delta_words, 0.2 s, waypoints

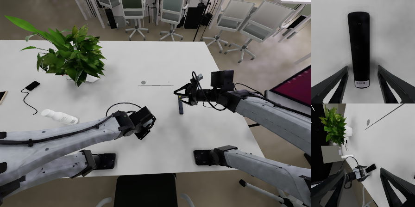R 130 395 239, -85 47 26, 49 87 2, 79. L -68 545 100, 16 98 12, 66 -1 -75, 66. Camera 564, 2 90 44, 100 -2 0

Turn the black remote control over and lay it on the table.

R right 0 close 1 L left 2 down 1 away 2 tipaway 1 ccw 1 close 1
